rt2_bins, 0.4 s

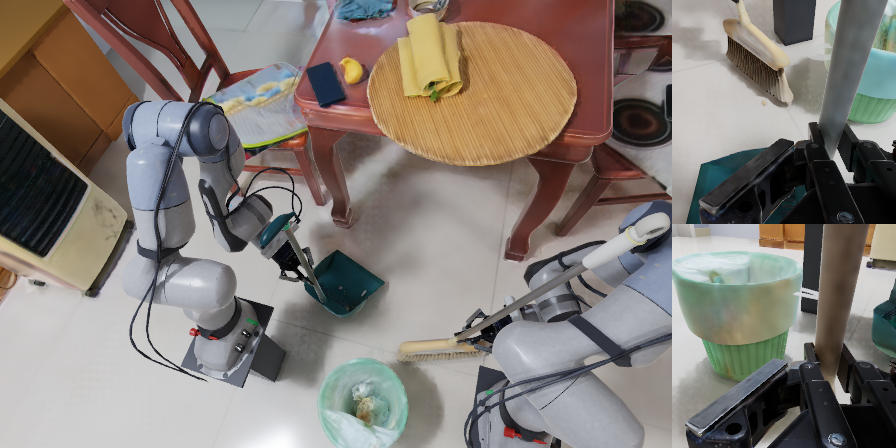R 170 -238 235, -45 87 -18, 88 47 3, 19. L 207 226 312, -32 -79 -52, -93 38 0, 19. Camera -182 -162 1498, 43 27 -86, 30 -94 -15

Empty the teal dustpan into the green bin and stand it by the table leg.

0 128 128 127 129 129 128 255 128 128 128 128 128 128 255
